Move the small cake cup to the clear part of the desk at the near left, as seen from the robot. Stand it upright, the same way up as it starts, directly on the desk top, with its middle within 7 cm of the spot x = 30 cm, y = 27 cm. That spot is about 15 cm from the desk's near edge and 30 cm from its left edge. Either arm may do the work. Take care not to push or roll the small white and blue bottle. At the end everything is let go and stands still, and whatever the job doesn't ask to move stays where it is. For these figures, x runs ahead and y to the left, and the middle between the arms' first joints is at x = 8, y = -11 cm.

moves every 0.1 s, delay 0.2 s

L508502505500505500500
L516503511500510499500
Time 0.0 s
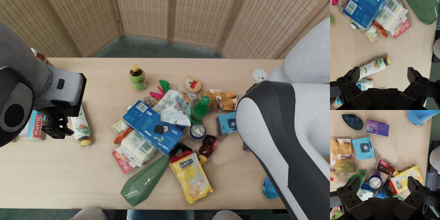C569 R557628287500600496498496400085e555540172 L435628292498600498495498400085e429540177

L530506521499513499500
L537508526499515499500
L545510532499517499500
L548511534499517498500
L549512535499519498500
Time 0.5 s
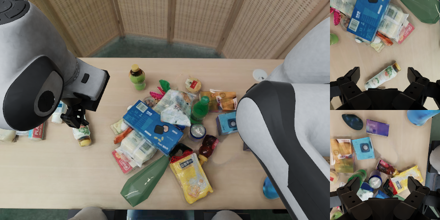C569 R557628287500600496498496400085e555540172 L450632302499600498469498405085e429536190

L550513535499520498500
L550514534499520498500
L548514535499521499500
L548516534499521499500
L548517534499521499500
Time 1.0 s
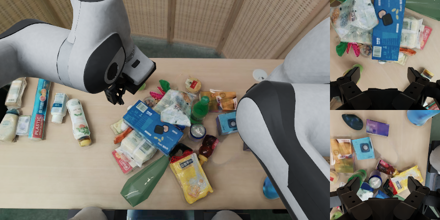C569 R557628287500600496498496400085e555540172 L476639319501600497435498424085e435534217

L548518534499521498500
L546519534499520499500
L546522533499518499500
L547524532499518499500
L545527531499516499500
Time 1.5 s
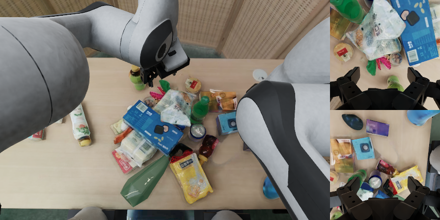C569 R557628287500600496498496400085e555540172 L504651338502600495410499457085e447544245

L543528531499514500500
L542533528499512500500
L541537526499509500500
L532541521500504500500
L526542517
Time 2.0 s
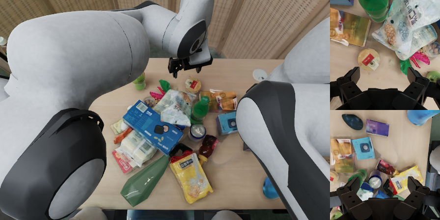C569 R557628287500600496498496400085e555540172 L525667351501600493403500478085e458560263

L516537511
L511533506
L504523503
L502517501
L501507501
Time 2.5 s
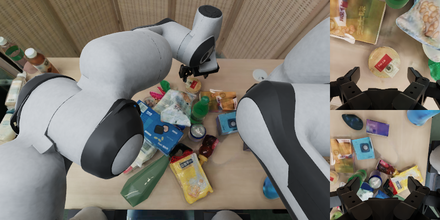C569 R557628287500600496498496400085e555540172 L533687355501600493402500478085e465575272

L501502501
hold
hold
hold
hold
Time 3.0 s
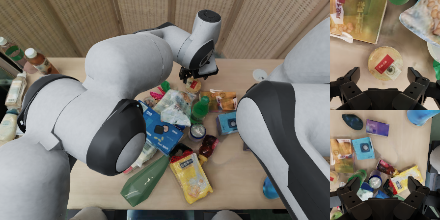C569 R557628287500600496498496400085e555540172 L533688356501600493402500478085e466577273

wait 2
L500507498
L499514496
L499519496
L499517498
L500513500
L501512500
L501511500
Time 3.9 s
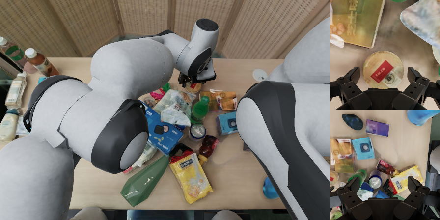C569 R557628287500600496498496400085e555540172 L532696354501600493402500478085e466579274

L501510500
L501507501
L501506501
L501503501500500500460
L500500500500500500460
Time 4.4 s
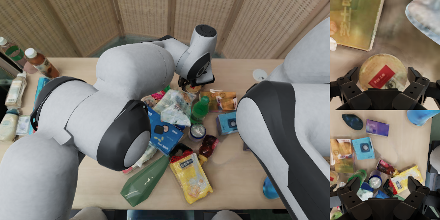C569 R557628287500600496498496400085e555540172 L533701354501600493402500478083e467582275

L500498501500500500460
L500498500500500500460
L500500500500500500460
L500500500500500500460
L500500500500500500460
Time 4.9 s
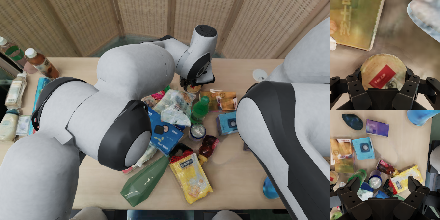C569 R557628287500600496498496400085e555540172 L533701354501600493402499478064e467582275

hold
L500490500
L500479500
L497460499
L495450496
L489443492
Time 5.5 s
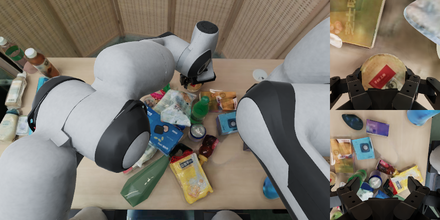C569 R557628287500600496498496400085e555540172 L533692355500600494402499478064e465577273

L485441490
L477443485
L471446481499499499490
L463455475499495499490
L458461472500492499490
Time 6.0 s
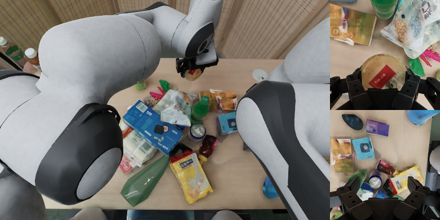C569 R557628287500600496498496400085e555540172 L523662350500600493403499477064e457558261

L453471469500490499490
L451477467500489499490
L448486466500488499490
L448490466500487499490
L447496465501486499490
